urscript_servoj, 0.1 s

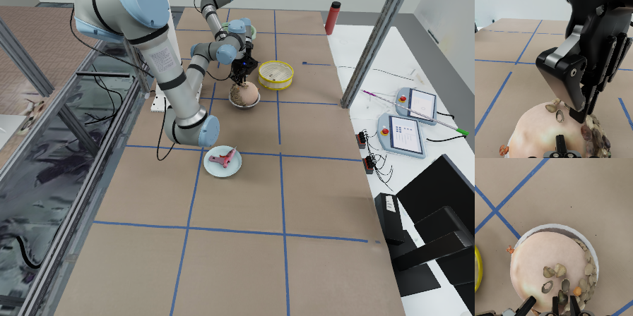R joints 27 -50 108 -100 108 114, 369 -46 164, 4 13 -99, -66 -74 -12, 18. L joints -29 -122 -85 -162 -114 -6, 395 -2 146, 6 -79 -61, -100 -7 0, 0. Camera 422 -1139 995, -3 58 -82, 100 6 0
servoj([0.4688, -0.8762, 1.8903, -1.7370, 1.8881, 1.9957]) # right
rq_move(202) # right
servoj([-0.5046, -2.1344, -1.4786, -2.8295, -1.9934, -0.1085]) # left
rq_move(255) # left

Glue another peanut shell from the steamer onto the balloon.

servoj([0.4712, -0.8728, 1.8914, -1.7421, 1.8899, 1.9940]) # right
rq_move(254) # right
